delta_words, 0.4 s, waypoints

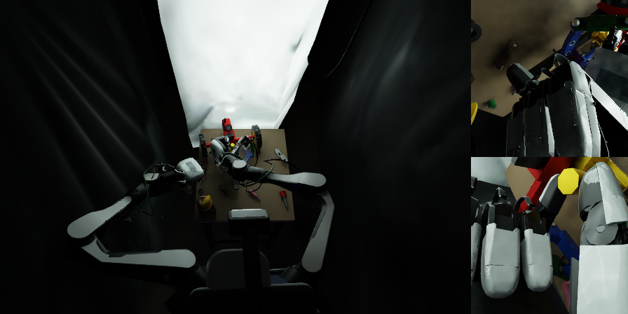R -6 1081 659, 25 92 31, 84 -4 -54, 15, tips 49 88 59, 51 48 65, 27 74 -2, 39 71 -18, 48 69 -36. L -161 1063 461, 36 90 -25, 63 -4 78, 38, tips 32 -111 65, 36 -39 73, 25 -74 9, 40 -72 -4, 57 -69 -15. Camera 1163, 1 87 49, 100 -1 0

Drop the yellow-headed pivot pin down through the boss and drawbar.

R left 1 down 9 near 1 tipnear 1 ccw 1 close 15i500500500r500500500l500500500 L right 0 open 5t500500500i500500500
